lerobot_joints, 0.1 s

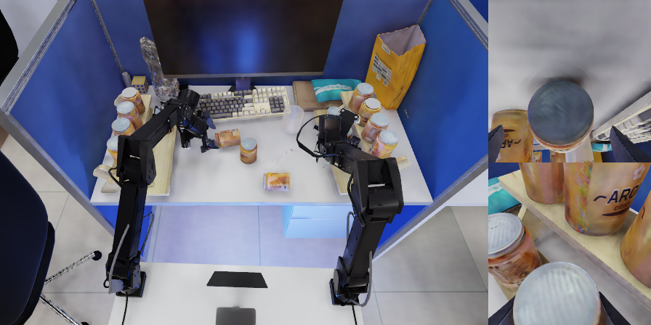R joints 5 106 66 6 34 24, 502 -348 123, 71 -50 -49, -58 -82 0, 63. L joints -13 137 119 -48 25 -120, 520 104 58, 22 -53 -82, 97 24 11, 88. Camera -181 -23 925, 56 2 -83, 4 -100 1
{"right_j1.pos": 5.0, "right_j2.pos": 106.5, "right_j3.pos": 66.2, "right_j4.pos": 5.6, "right_j5.pos": 34.3, "right_j6.pos": 24.2, "right_grip.pos": 72, "left_j1.pos": -13.3, "left_j2.pos": 137.1, "left_j3.pos": 119.5, "left_j4.pos": -48.4, "left_j5.pos": 25.5, "left_j6.pos": -119.8, "left_grip.pos": 100}

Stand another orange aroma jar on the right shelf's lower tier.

{"right_j1.pos": 5.0, "right_j2.pos": 107.3, "right_j3.pos": 65.9, "right_j4.pos": 6.1, "right_j5.pos": 34.1, "right_j6.pos": 24.3, "right_grip.pos": 91, "left_j1.pos": -14.7, "left_j2.pos": 140.4, "left_j3.pos": 120.8, "left_j4.pos": -45.1, "left_j5.pos": 25.1, "left_j6.pos": -121.2, "left_grip.pos": 100}
